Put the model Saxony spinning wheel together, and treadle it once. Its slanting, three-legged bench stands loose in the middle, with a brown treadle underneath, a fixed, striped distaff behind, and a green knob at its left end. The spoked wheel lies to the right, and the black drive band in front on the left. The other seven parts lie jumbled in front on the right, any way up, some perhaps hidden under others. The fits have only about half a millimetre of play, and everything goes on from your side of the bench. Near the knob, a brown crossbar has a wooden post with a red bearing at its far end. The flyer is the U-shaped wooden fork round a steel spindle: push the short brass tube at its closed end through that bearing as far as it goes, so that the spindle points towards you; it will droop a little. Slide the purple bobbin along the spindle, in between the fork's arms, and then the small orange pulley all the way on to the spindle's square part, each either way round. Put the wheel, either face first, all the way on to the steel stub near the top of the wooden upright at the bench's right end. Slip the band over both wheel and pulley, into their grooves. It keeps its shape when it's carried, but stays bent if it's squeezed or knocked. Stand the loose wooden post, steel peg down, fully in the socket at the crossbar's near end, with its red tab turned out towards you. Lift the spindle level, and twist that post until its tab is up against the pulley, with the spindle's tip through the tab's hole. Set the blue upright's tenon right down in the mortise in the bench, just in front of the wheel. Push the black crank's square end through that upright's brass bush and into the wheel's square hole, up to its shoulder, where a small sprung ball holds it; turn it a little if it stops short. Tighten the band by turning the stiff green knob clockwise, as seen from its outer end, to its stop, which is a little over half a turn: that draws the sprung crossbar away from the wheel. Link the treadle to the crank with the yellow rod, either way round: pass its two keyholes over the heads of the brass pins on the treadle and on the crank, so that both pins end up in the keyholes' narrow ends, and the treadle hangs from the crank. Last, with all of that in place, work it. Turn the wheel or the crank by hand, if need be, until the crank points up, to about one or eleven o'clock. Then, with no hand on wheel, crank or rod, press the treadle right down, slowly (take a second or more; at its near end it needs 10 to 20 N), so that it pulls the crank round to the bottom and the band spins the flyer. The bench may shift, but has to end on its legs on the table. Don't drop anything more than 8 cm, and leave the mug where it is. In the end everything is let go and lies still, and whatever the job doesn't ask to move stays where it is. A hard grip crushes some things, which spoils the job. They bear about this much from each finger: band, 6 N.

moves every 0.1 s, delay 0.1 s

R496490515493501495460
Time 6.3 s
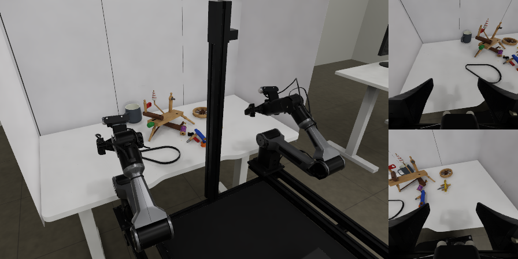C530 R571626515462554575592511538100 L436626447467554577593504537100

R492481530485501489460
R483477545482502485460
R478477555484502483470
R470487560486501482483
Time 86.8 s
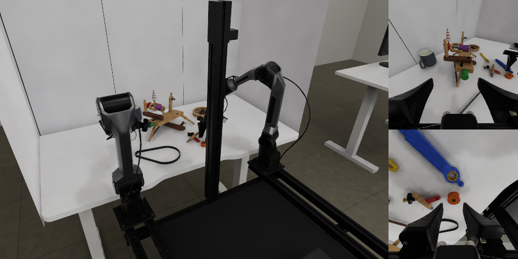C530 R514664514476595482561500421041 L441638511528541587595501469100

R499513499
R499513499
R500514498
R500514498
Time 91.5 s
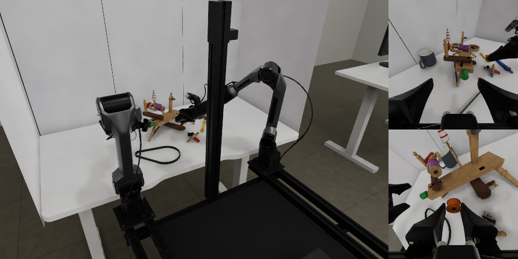C530 R483646530424557532563550559030 L441638511528541587595501469100

R478472515545490504490
R479474514541493504490
R478480515532496503490
R477484516524498503490
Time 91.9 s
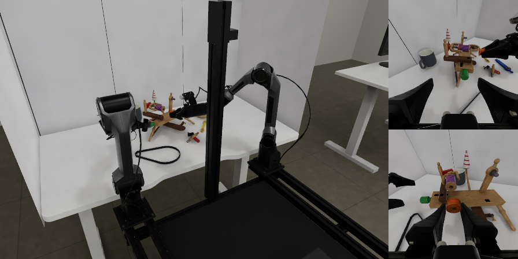C530 R475640534417535543550513586030 L441638511528541587595501469100

R483486513514499504490
R490486508508499504490
R495486504505500503490
R496487504504500503490
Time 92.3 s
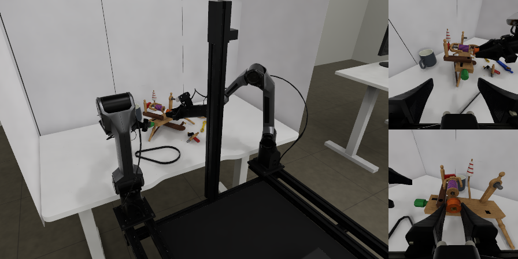C530 R471639536416530545548502588030 L441638511528541587595501469100

R496487505503500503490
R497488505503501504490
R498490504502501503490
R499493503
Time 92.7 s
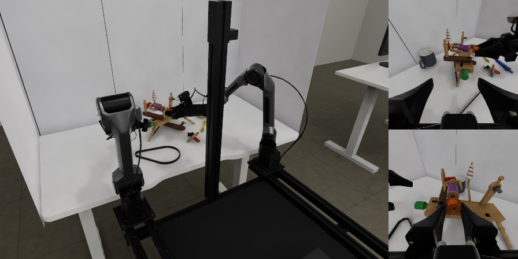C530 R470637537415527545547501588030 L441638511528541587595501469100

R499497502
R500498501
hold
hold
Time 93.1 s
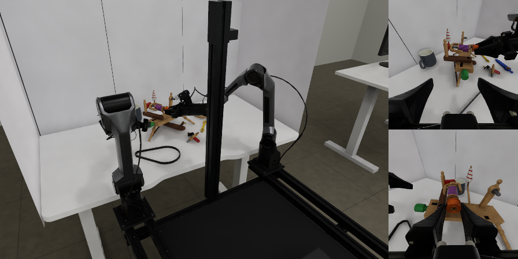C530 R470636538415526546548500588030 L441638511528541587595501469100

hold
R498501499
R496501498
R495501499
R495502500
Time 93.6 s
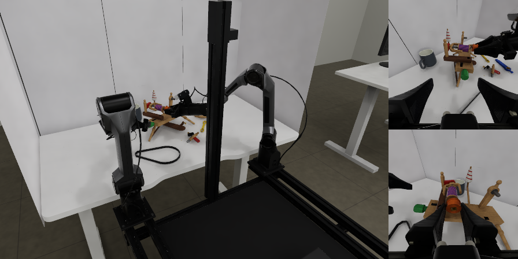C530 R469636538415525547548500588030 L441638511528541587595501469100

R496503499
R497503498
R498503497
R498502497
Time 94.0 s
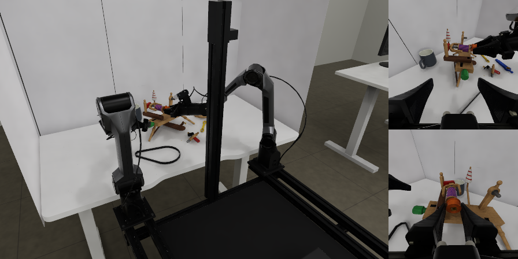C530 R469636539415525547549501587030 L441638511528541587595501469100

R498502497
R498503497
R499503498
R499502498
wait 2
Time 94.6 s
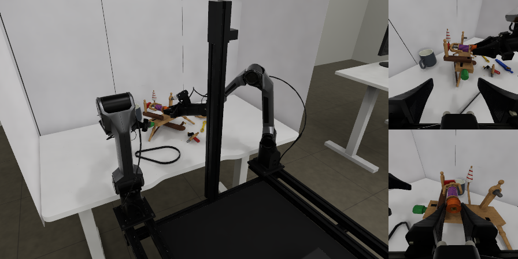C530 R468636538415526547548500588030 L441638511528541587595501469100

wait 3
R500500500
R499499500
R499499501
R498500501
R498501502
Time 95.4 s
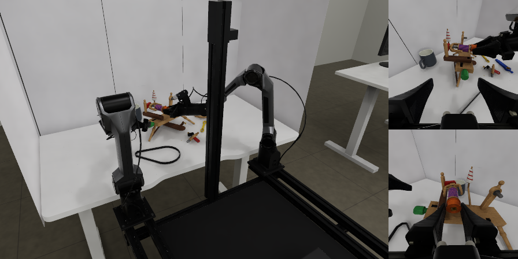C530 R468636538415525547548501588030 L441638511528541587595501469100

R498502502
R498501503
R497501502
R497500502
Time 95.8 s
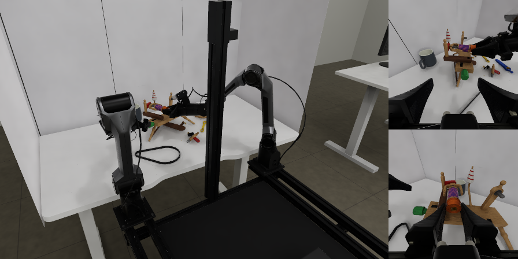C530 R467636538415525546548501588030 L441638511528541587595501469100

R497500502
R498499502
R498499502
R498499503
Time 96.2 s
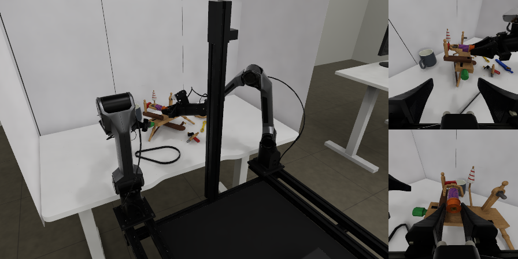C530 R466636538415526546548501588030 L441638511528541587595501469100

R497500503
R496500504
R496499505
R495499506
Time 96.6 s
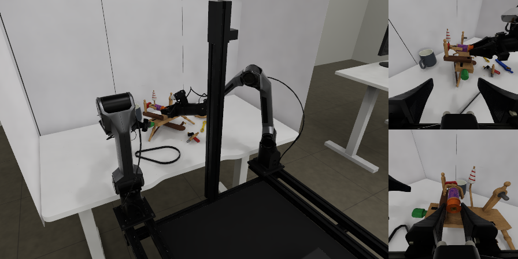C530 R465637539415526546548501588030 L441638511528541587595501469100

R494498506
R494499505
R495499505
R496499505
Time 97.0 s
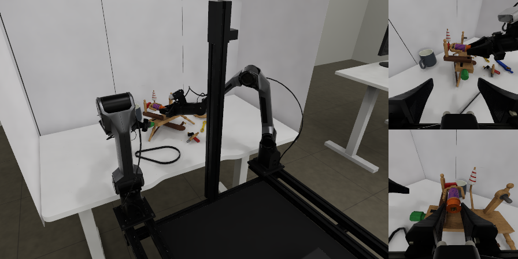C530 R463636540415526546548502588030 L441638511528541587595501469100

R496499504
R498499503
R499499503
R500499502
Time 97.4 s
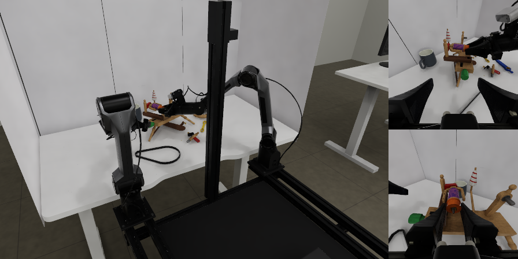C530 R462636541415526546548502588030 L441638511528541587595501469100

R500499502
R500499502
R500499502
R500499502
hold
R500500500
hold
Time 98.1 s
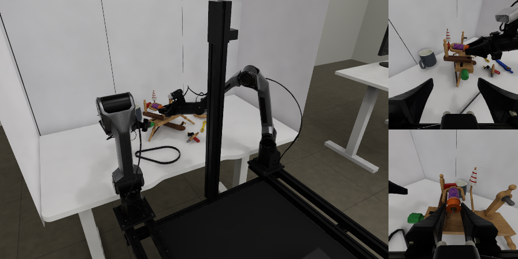C530 R462637541415526546548501588030 L441638511528541587595501469100

R501500500
R502500499
R503499499
R503499499
R504499498
R504499498
R504500498500500500515
R504499498500500500515
R504499498500500500511
R504500498
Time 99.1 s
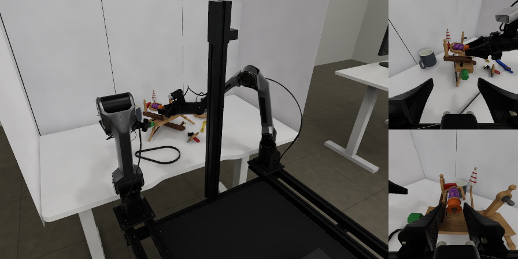C530 R462637541415526546548501588043 L441638511528541587595501469100

R504499498
R503500499
R502499499
hold
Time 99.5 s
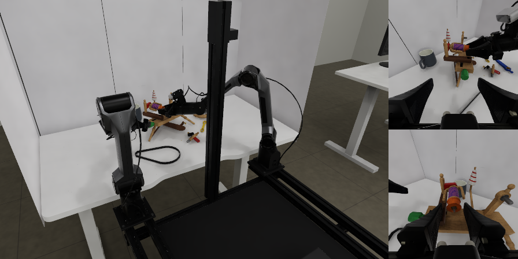C530 R463637541415526546548501588044 L441638511528541587595501469100

hold
hold
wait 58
R511498495
R522495490499500499500
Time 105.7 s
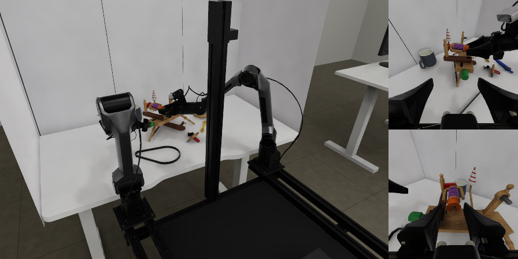C530 R463636540415526546548501588044 L441638511528541587595501469100

R530499501497502496500
R532503515495504494500
R533512529492506489494
R534518538490507486494
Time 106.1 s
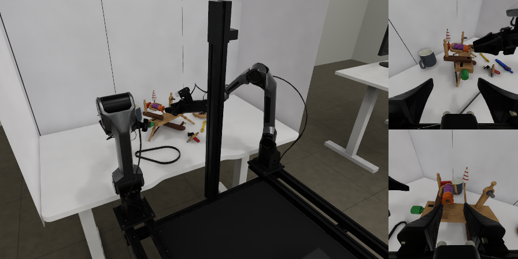C530 R472635542417530548550501586043 L441638511528541587595501469100

R534523543488507482500
R534524548487507480500
R536522552486508478500
R539523555485508476500
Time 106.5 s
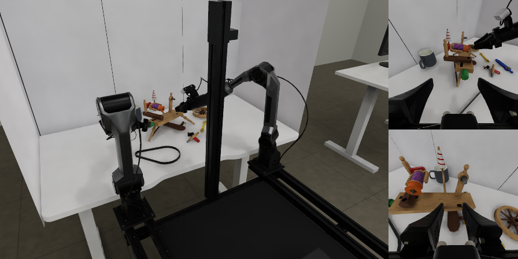C530 R484641556429550549558502581039 L441638511528541587595501469100

R542526557483508474500
R545530557480507472500
R548531555477508474500
R552530554477508475500
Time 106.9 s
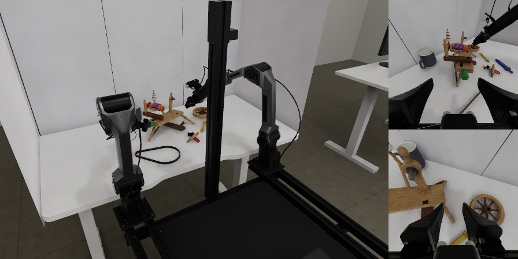C530 R497647576450575544566500575039 L441638511528541587595501469100

R555531551476509477500
R558531548476509479500
R541523529483506486500
R523515511490502492500
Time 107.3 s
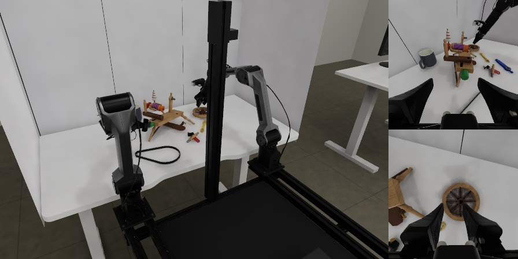C530 R514655594473592529574501567039 L441638511528541587595501469100

R508507500495499496500
R500503498497498498500
R500503498
R500504498
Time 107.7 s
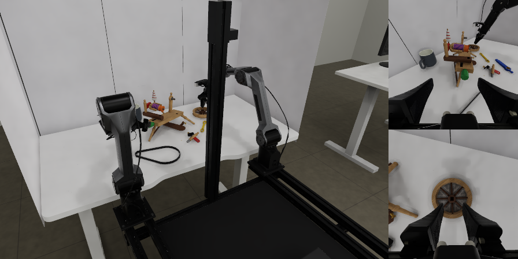C530 R518657596477594524575501566039 L441638511528541587595501469100

R500504498
R500502499
hold
hold
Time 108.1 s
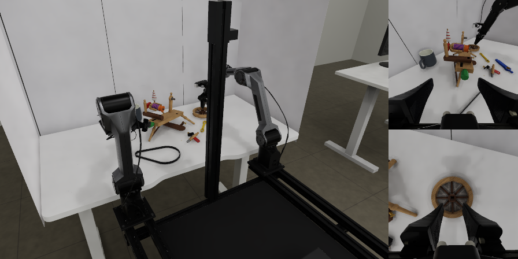C530 R518658595478595522575502566039 L441638511528541587595501469100

hold
R496507502
R494512503501500500500
R493515503
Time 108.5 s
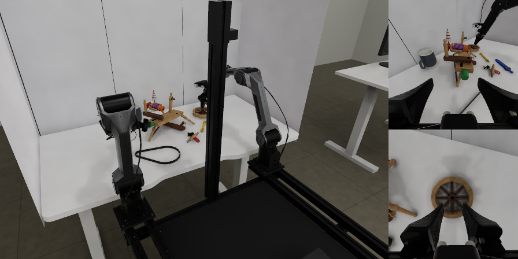C530 R517659595478595522575502567039 L441638511528541587595501469100

R493512503
R495511503
R498511502
R498511502
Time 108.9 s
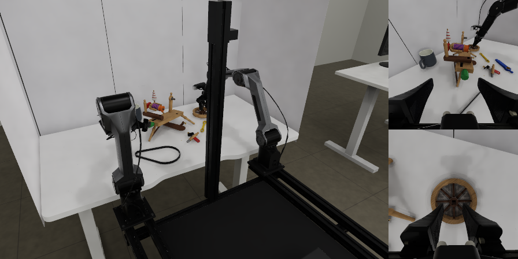C530 R515662596478595522574501567039 L441638511528541587595501469100

R498512501
R498512501
R499511501
R500508500
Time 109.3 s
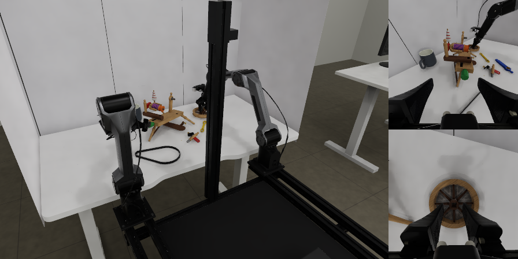C530 R515665597478595523574501567039 L441638511528541587595501469100

R500506500
R500504500
R500504500
R500503500
R500503500
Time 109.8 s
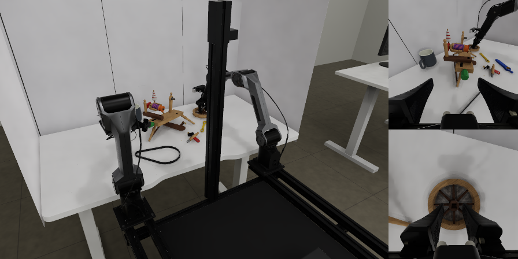C530 R515666597478595523574501567039 L441638511528541587595501469100

R500503500
R500502499
hold
hold
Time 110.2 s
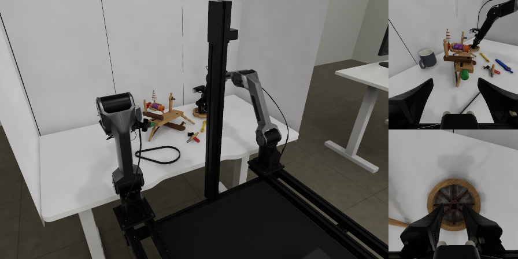C530 R515666597478595523574501567039 L441638511528541587595501469100

hold
hold
R500500500501500501471
R500499500501500501471
